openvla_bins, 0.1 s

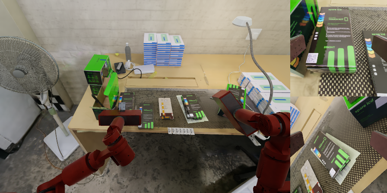R 338 45 630, 14 -8 99, 59 81 -1, 93. L -97 60 695, 0 -19 98, 100 -1 0, 94. Base. Head 0 45. Camera 609, -1 -71 -71

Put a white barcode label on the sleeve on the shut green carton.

114 135 129 136 115 144 251 128 127 127 128 128 128 255 128 128 128 128 128
